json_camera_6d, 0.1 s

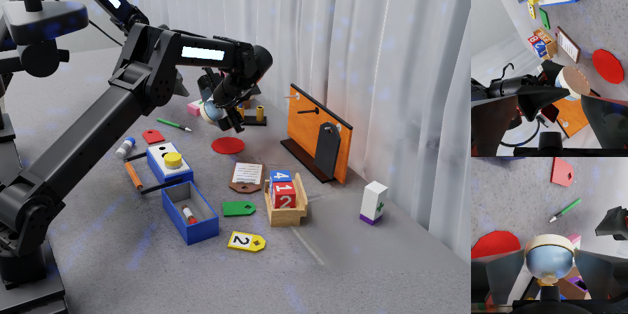R -60 -111 1150, -39 28 88, -45 -89 8, 61. L -133 -177 1159, 67 62 -41, 15 43 89, 72. Camera 611, 0 -85 -53
{"right": {"position": [-0.060, -0.111, 1.150], "rotation": [-0.802, 0.363, -0.474, -0.452, -0.888, 0.085], "gripper": 0.061}, "left": {"position": [-0.133, -0.177, 1.159], "rotation": [-0.730, 0.656, -0.191, 0.153, 0.430, 0.890], "gripper": 0.072}}

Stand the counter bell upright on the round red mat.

{"right": {"position": [-0.052, -0.114, 1.153], "rotation": [-0.724, 0.547, -0.420, -0.617, -0.786, 0.040], "gripper": 0.050}, "left": {"position": [-0.133, -0.177, 1.159], "rotation": [-0.730, 0.656, -0.192, 0.153, 0.430, 0.890], "gripper": 0.072}}
